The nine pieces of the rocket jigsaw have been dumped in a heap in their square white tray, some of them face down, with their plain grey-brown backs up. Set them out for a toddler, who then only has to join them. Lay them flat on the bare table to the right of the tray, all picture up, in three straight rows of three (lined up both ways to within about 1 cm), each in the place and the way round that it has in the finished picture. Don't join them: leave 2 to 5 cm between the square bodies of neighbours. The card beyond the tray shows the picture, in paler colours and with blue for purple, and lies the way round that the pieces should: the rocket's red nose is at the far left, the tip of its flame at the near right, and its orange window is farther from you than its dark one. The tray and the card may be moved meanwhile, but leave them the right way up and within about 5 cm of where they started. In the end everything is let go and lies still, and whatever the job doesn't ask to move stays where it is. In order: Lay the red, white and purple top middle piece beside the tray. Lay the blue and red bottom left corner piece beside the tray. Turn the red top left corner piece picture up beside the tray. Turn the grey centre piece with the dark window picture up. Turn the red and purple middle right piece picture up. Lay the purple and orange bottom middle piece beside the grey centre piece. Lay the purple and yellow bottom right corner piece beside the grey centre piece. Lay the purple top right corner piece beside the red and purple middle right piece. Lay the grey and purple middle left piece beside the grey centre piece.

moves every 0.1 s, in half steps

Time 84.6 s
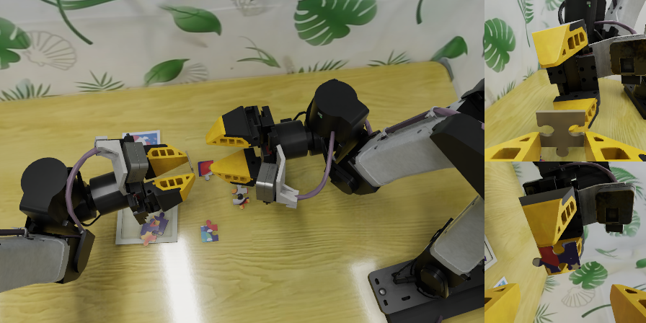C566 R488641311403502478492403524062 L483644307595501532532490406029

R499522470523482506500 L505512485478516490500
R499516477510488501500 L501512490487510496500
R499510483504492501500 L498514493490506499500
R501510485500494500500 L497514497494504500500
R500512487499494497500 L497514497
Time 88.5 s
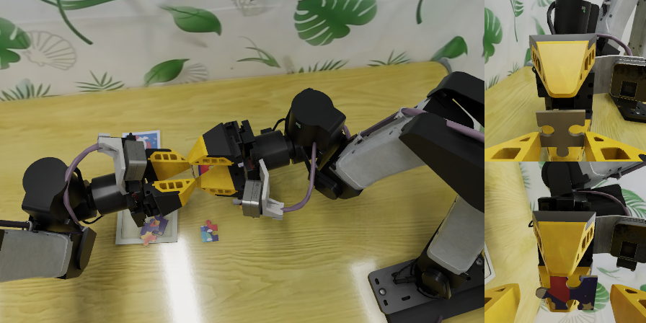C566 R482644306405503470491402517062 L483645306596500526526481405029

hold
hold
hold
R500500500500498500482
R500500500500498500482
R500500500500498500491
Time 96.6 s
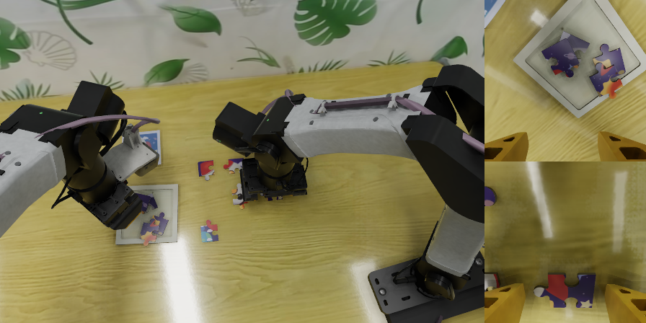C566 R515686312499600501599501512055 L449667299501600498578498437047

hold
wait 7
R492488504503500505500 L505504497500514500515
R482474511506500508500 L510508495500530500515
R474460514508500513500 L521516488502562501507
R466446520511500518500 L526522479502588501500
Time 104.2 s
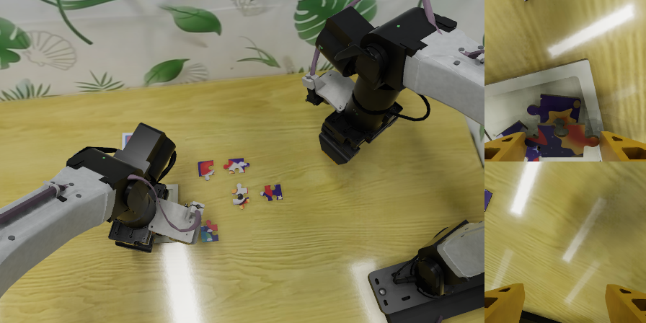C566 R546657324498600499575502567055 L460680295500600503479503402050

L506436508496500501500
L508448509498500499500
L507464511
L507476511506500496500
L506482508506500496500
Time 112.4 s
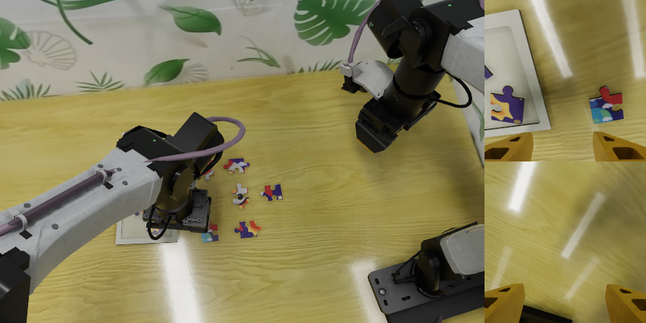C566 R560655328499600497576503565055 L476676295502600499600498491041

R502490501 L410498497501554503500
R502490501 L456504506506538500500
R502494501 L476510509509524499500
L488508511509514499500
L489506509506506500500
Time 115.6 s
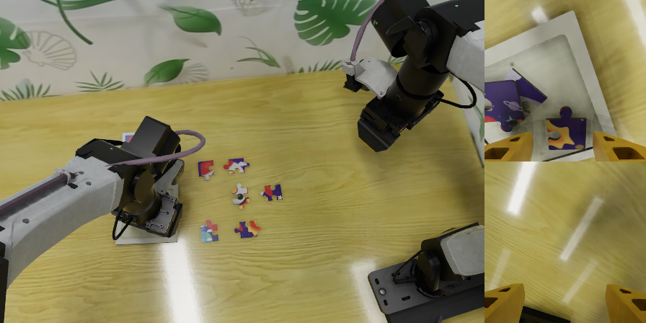C566 R560654328498600500575502566055 L463683298502600503595499468041

L499524485491500501500
L499524485491500501500
L500522487491500501500
L500518487491500501500
L501510492
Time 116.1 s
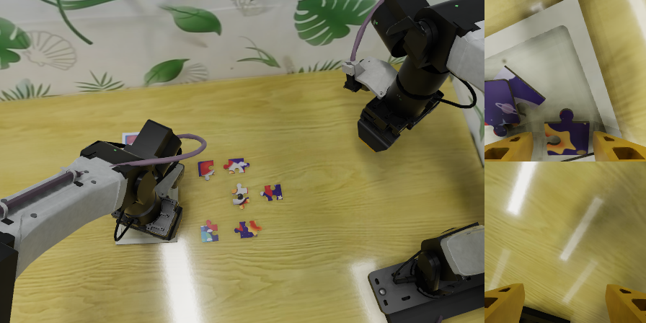C566 R560654328498600500575502566055 L463685297501600501595499468041

L502504494
L503502497
L501502496
hold
hold
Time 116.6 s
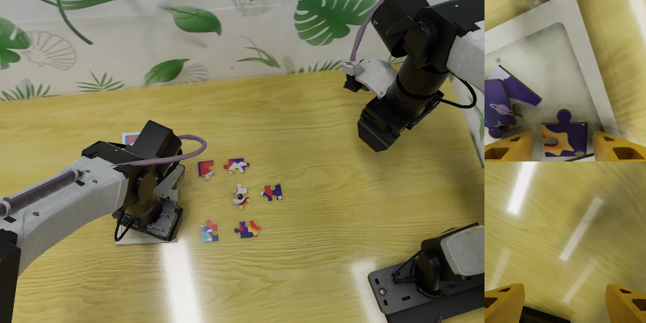C566 R560654328498600500575502566055 L463685297502600500595498469041

hold
L501500498500500500493
L503502499500500500493
L503502499500500500488
L503502499500500500491
hold
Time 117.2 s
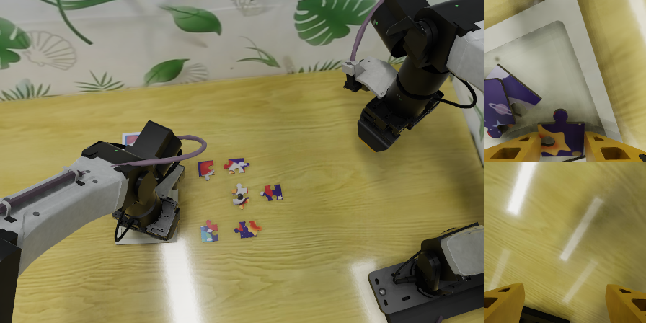C566 R560654328498600500575502566055 L463686296502600499595498469029

hold
L507488511505500497500
L512476521510500495500
L515462530517500493507
L519446538522500491500
L514430532513500494500
L511418523504500499500
L512424521502500501500
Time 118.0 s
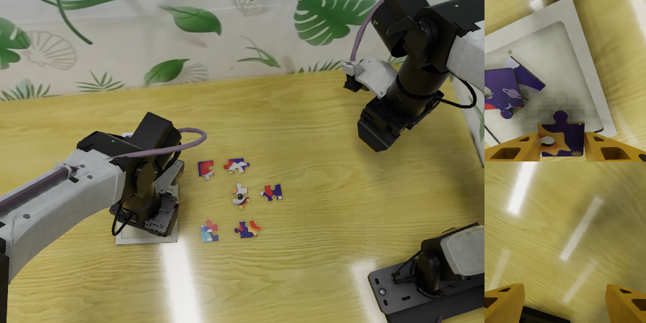C566 R560654328498600500575502566055 L463680297501600497595498469029

L511436523505500497500
L511452525509500497500
L511464523509500497500
L509468522510500495500
L510470520510500495500
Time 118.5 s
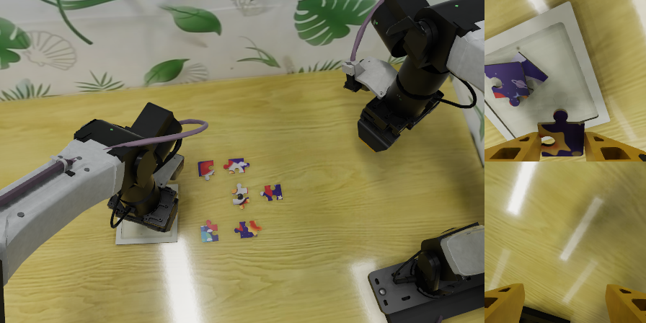C566 R560654328498600500575502566055 L463676297500600495595499469029

L510472520510500495500
L510472520510500495500
L509474518509500497500
L505480510507500498500
L502488507
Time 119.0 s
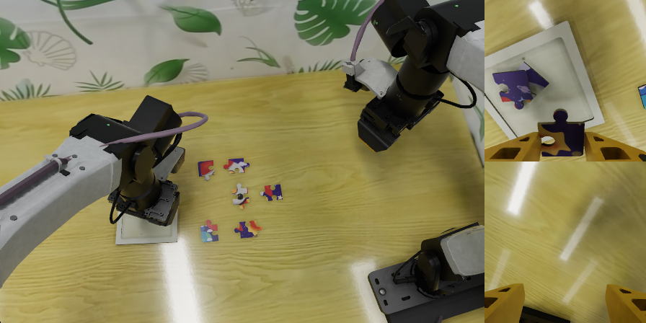C566 R560654328498600500575502566055 L464673299502600499595498469029

L501494503
hold
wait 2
L525498500502494501500
L551496498500488500500
L602496497500476500500
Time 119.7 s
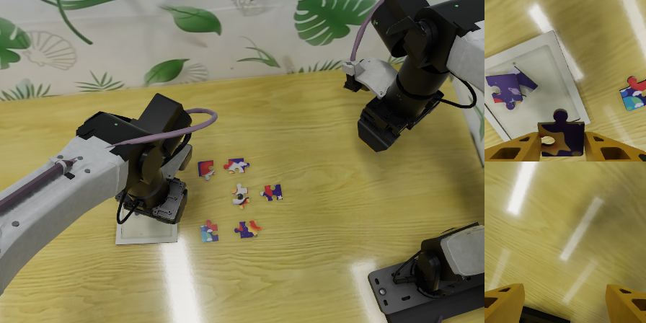C566 R560654328498600500575502566055 L468671300503600501595498470029

L635504493497462501500
L656520489495452503500
L656530487492446504500
L645538490494444504500
L635546493494444504500
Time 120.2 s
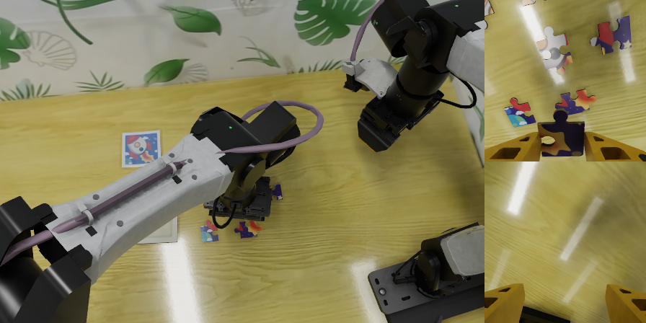C566 R560654328498600500575502566055 L504669299505600503600495491029

L596552492494452504500
L563556496496462507500
L529562495496474507500
L514568496496484507500
L504568493495492509500
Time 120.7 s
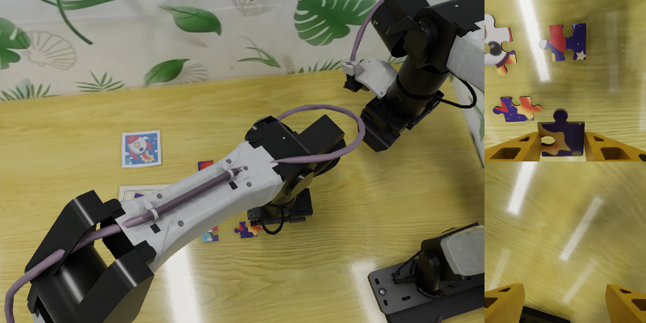C566 R560654328498600500575502566055 L516674298505600503599494510029

L501568492495496509500
L497560491495498509500
L493552489495500509500
L489548488494500511500
L487548487494500511500
L487548487494500511500
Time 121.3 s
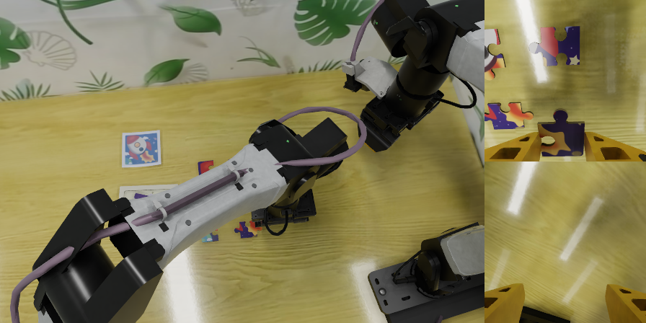C566 R560654328498600500575502566055 L518676299506600503599494511029

L487548489494500511500
L487544489494500511500
L490528492497500508500
L494510498
hold
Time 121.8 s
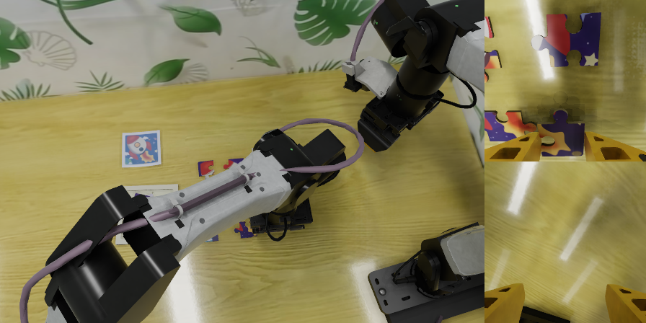C566 R560654328498600500575502566055 L516683297501600500599499511029

hold
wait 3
L506504500
L511508499
L513512498
L511512498
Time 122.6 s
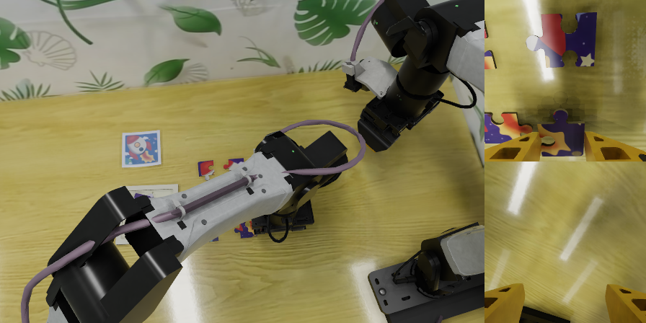C566 R560654328498600500575502566055 L517683297501600501599499511029

L511516499
L512514502
L512512502
L508510501
L508508503
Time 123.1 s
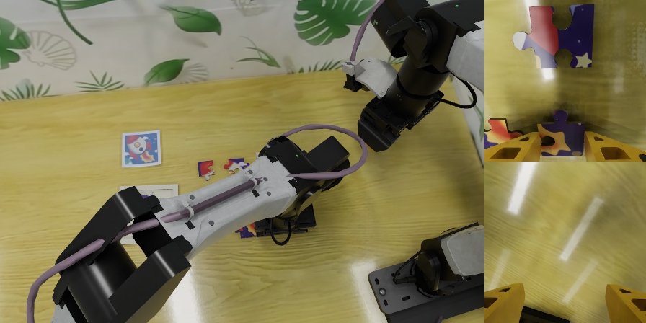C566 R560654328498600500575502566055 L518686296501600501599499511029

L508506503
L506506502
L506504502498500499516
L506502502498500499516
L506502502498500499509
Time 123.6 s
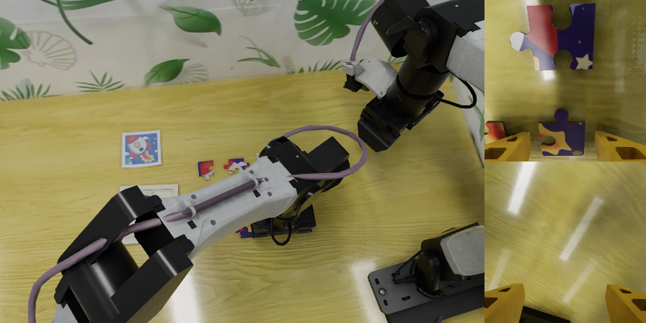C566 R560654328498600500575502566055 L518686296501600501599499511044

L508500503
L506498502
L504498501
hold
hold
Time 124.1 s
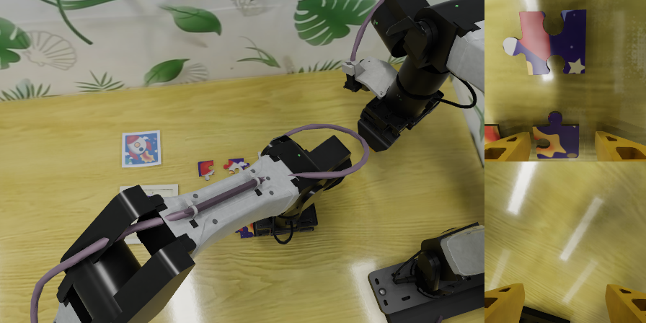C566 R560654328498600500575502566055 L518686297501600501599499511044

hold
hold
hold
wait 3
L506486506503500497500
L513474511506500494500
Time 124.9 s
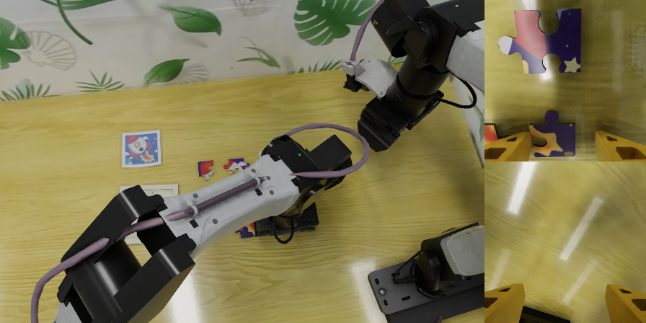C566 R560654328498600500575502566055 L519686297503600501599497511044

L518460515510500491500
L520450517510500489500
L495440515510502491507
L468432514507502492507
L410424516508512496500
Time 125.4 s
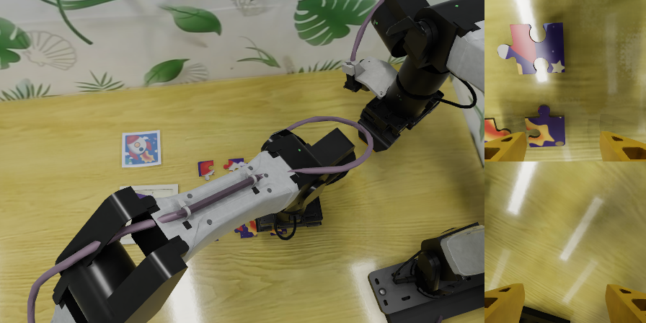C566 R560654328498600500575502566055 L519681299506600503599494510050

L358424522506520502500
L324438527504528506500
L318456525504534506500
L317476516502540507491
L320484513499542508491
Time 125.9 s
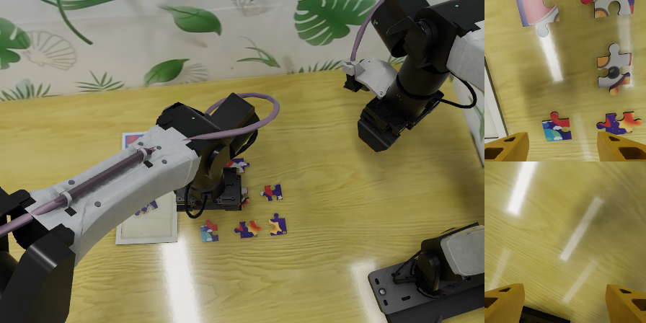C566 R560654328498600500575502566055 L485674304502600501600498499044

L330492515500542506495
L341498514501544504500
L379502508503538503500
L414502505504534501500
L451510500506526502500
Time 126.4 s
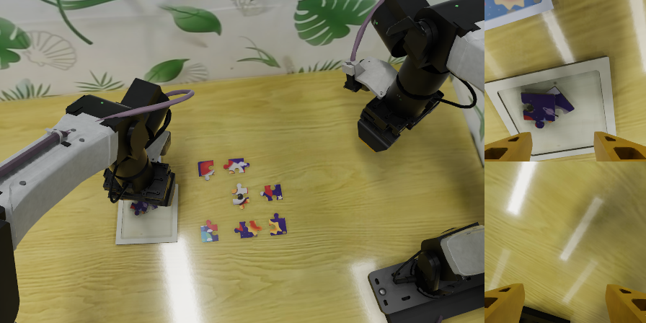C566 R560654328498600500575502566055 L460676307501600497598499482042

L471520499506518500500
L478520497506510502500
L479520493504506501500
L481512494
L482508492
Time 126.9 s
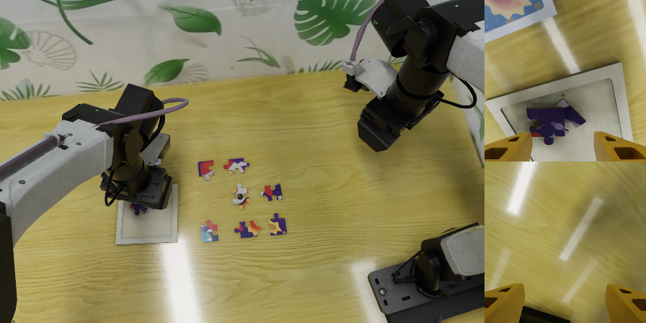C566 R560654328498600500575502566055 L458680308502600499597498477042

L484504490
L486504491
L486504491
L485504493
L487500494
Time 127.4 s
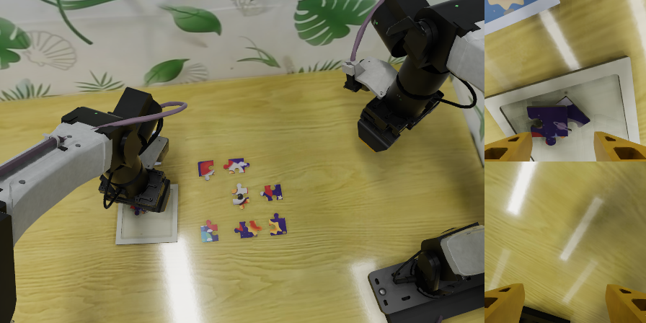C566 R560654328498600500575502566055 L457681306501600498597498476042

L492494499
L497492503
L499490504
L499492504
L499496502
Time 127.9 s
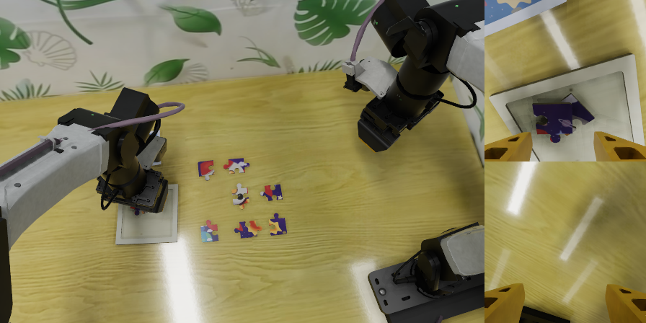C566 R560654328498600500575502566055 L456680306501600500597499476042

hold
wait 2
L497508501
L493512502497498501500
L493514502
L494518500
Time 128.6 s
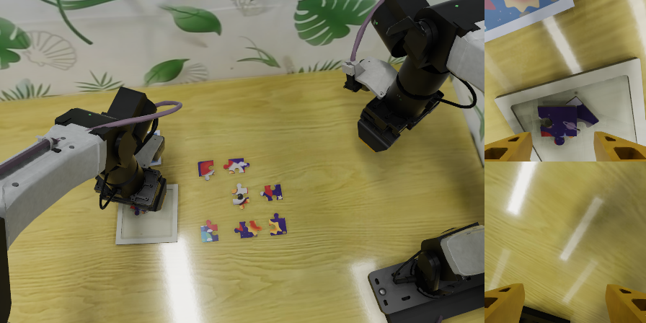C566 R560654328498600500575502566055 L456680307501600501597499477042

L494524500
L494524498
L494528494493500502500
L496530492493502502500
L496530492493502502500
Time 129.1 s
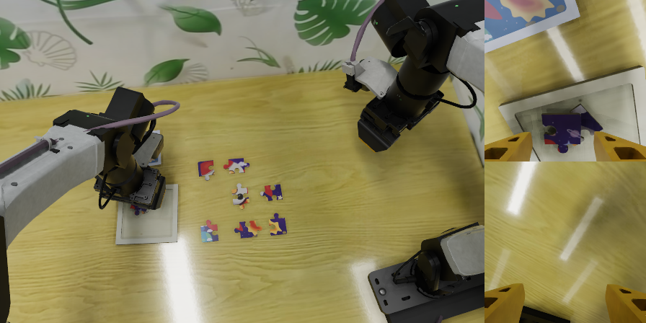C566 R560654328498600500575502566055 L455681309502600503597499477042

L497530491491500503500
L497528491491500503500
L497526491491500503500
L497524491491500501500
L499524491491500501500
